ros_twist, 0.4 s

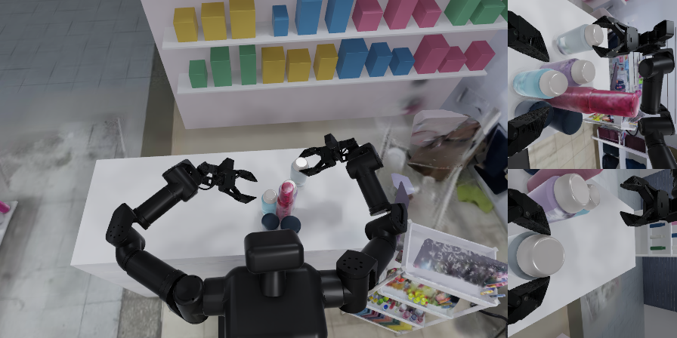R 566 -183 162, 8 84 -53, 99 -10 0, 68. L 428 14 208, -9 -85 -52, -99 11 0, 74. Camera -125 40 1302, 52 -1 -86, -6 -100 -2

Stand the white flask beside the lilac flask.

right_twist: {linear: {x: -0.001, y: -0.002, z: -0.001}, angular: {x: 0.00, y: 0.00, z: 0.00}}
right_gripper: {position: 0.028}
left_twist: {linear: {x: 0.000, y: 0.000, z: 0.000}, angular: {x: 0.00, y: 0.00, z: 0.00}}
left_gripper: {position: 0.074}
